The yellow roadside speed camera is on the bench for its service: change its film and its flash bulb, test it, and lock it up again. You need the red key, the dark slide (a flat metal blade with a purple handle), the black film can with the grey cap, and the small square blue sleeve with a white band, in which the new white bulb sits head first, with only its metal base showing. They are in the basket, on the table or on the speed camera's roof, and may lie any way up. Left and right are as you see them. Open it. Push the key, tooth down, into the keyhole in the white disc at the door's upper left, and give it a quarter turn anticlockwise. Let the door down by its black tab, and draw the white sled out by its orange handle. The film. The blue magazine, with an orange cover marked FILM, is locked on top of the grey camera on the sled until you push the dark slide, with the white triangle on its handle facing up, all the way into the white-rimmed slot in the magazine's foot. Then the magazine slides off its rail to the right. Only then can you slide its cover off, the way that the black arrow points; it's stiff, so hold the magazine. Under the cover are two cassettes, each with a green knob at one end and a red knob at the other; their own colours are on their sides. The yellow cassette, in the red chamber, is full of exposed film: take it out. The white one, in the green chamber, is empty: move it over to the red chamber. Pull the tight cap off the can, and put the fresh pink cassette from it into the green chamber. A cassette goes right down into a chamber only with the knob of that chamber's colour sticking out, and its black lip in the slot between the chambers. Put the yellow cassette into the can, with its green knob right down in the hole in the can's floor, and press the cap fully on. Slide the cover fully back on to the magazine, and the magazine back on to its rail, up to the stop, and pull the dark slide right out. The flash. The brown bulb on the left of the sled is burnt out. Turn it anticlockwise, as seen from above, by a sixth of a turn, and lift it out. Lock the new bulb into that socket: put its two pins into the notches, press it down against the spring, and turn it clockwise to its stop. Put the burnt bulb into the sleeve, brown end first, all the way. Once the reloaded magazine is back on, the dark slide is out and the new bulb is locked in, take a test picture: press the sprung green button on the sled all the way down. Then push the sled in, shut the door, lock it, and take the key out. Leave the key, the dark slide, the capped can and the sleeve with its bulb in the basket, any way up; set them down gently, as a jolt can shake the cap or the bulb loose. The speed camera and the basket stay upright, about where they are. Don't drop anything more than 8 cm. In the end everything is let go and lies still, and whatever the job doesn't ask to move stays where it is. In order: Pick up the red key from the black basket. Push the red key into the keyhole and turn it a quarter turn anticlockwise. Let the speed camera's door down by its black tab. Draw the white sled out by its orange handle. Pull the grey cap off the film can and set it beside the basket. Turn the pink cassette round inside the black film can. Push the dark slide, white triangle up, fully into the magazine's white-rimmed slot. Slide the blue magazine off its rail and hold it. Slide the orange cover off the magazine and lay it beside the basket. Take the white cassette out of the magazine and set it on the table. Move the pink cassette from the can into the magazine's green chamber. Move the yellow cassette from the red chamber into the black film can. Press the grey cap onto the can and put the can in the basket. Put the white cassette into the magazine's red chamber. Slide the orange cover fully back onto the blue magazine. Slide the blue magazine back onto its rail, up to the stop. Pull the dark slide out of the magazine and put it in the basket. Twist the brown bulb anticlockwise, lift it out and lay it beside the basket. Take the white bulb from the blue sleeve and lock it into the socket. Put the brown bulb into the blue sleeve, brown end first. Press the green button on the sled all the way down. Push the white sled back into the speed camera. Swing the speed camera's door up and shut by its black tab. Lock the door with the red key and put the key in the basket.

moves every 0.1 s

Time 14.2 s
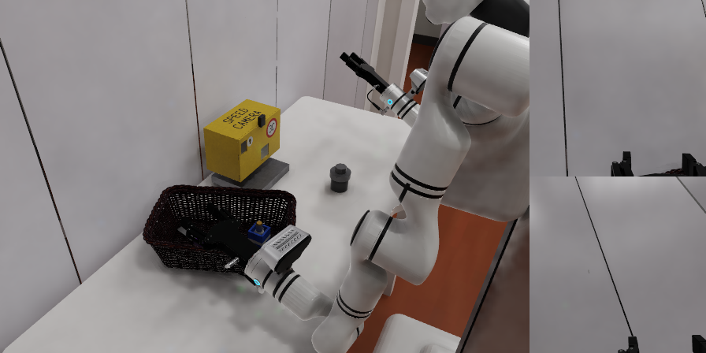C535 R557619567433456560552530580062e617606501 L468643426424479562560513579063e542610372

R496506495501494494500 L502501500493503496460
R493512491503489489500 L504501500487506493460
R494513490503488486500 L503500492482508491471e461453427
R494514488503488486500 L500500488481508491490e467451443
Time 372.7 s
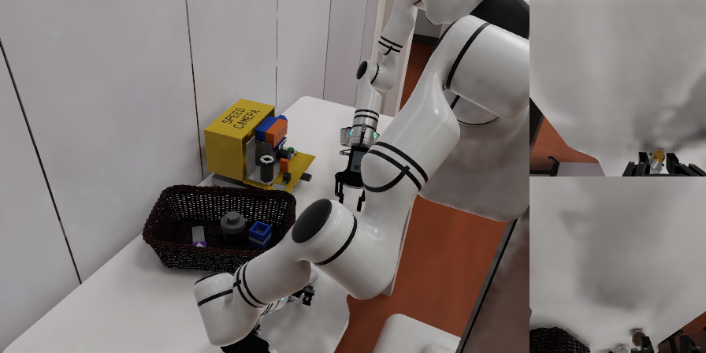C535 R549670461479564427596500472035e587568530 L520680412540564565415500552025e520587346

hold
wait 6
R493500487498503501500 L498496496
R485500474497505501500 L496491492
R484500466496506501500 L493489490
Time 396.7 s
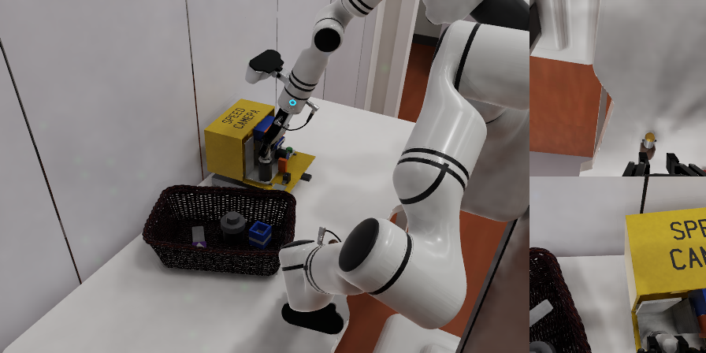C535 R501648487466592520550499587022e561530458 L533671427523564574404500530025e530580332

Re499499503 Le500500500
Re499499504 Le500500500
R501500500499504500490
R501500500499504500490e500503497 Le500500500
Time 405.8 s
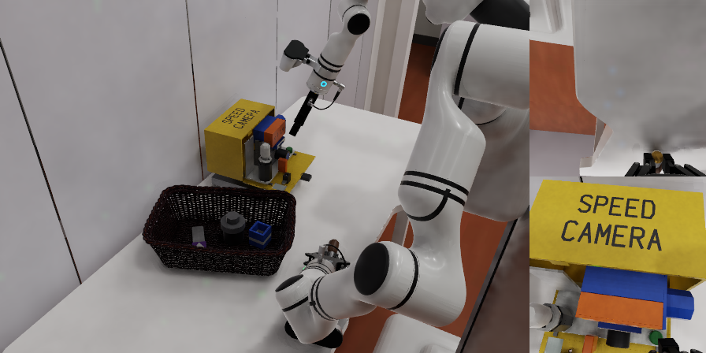C535 R518653516464593511529499596000e563525500 L536680433526552581405501530014e537595340

L499500500500500501486
L499501499500500501488
L499501499500500500488
L499500500500500500488
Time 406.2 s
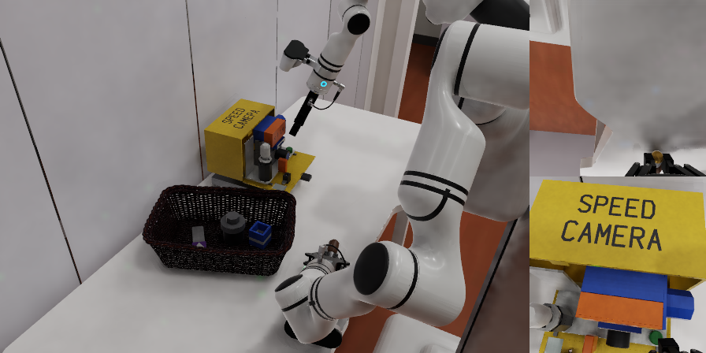C535 R518653516464593511529499596000e563525500 L536680433526552581405500531014e537595340

hold
hold
hold
hold
L499485499500501501490
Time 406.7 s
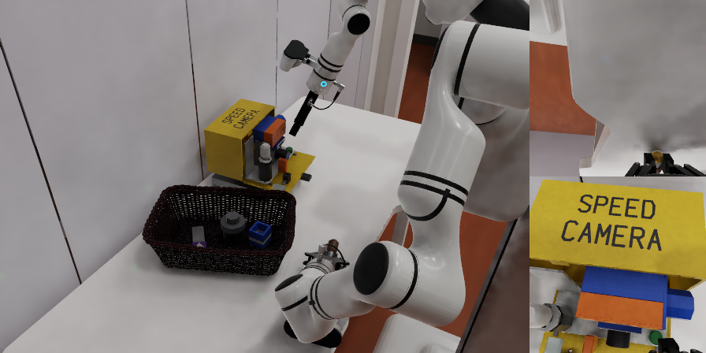C535 R518653516464593511529499596000e563525500 L536680433526553581405500530014e537595340

L499470500500502502490
L495473497502507507490
L491482495503511513490
L489484498504512514490
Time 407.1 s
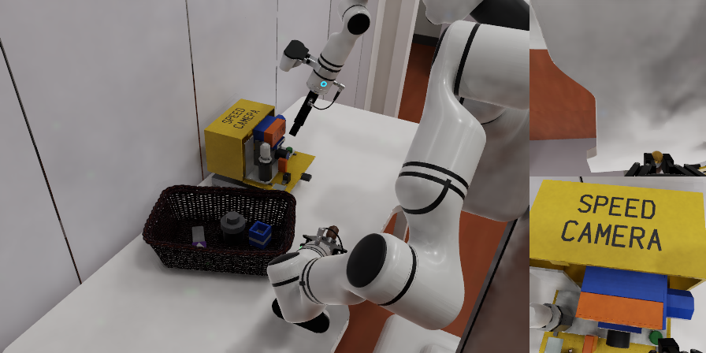C535 R518653516464593511529499596000e563525500 L534668433528553580409487540014e533588336

L491483500505513514490
L490484499505514514490
L491484500505514513490
L490485499505513514490
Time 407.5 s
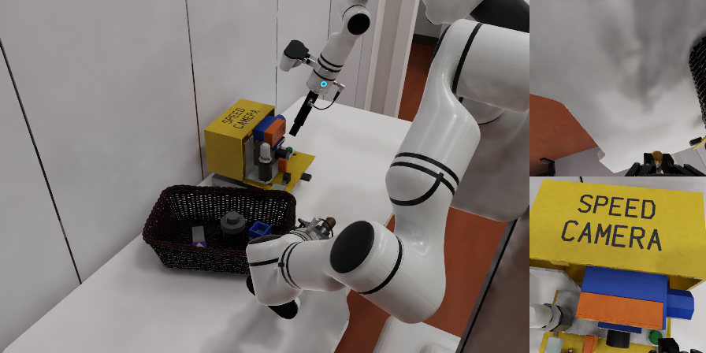C535 R518653516464593511529499596000e563525500 L529662433533553578423467555014e528584336

L490486499505513514490
L490487499505513513490
L490487499505513514490
L489488499505513514490
